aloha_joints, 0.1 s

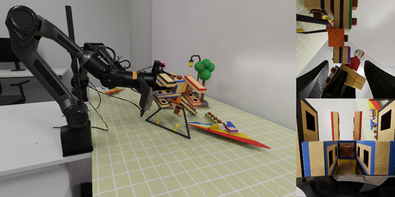R joints 0 63 -15 13 -36 99, 328 -323 206, 99 -14 -10, -5 30 -95, 31. L joints -57 124 -83 -12 -31 -117, 340 -232 163, 59 -80 -12, 52 26 81, 61. Camera 32 -842 319, 35 89 -28, 93 -36 1
[-0.999, 2.162, -1.457, -0.217, -0.540, -2.041, 0.61, 0.006, 1.093, -0.269, 0.230, -0.634, 1.719, 0.31]

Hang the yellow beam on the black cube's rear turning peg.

[-0.998, 2.194, -1.507, -0.229, -0.510, -2.013, 0.61, 0.006, 1.093, -0.269, 0.229, -0.634, 1.719, 0.00]
